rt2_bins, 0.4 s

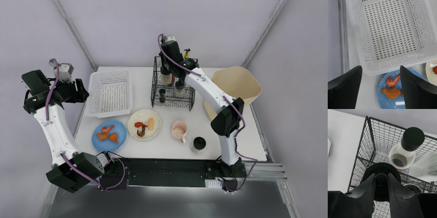R 484 16 287, 86 24 -45, 27 -96 1, 17. L 285 412 290, 83 -6 -56, -7 -100 0, 56. Camera -123 10 837, 51 2 -86, 2 -100 -1

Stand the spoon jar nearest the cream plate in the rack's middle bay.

0 126 128 91 129 127 129 255 128 128 128 128 128 128 90
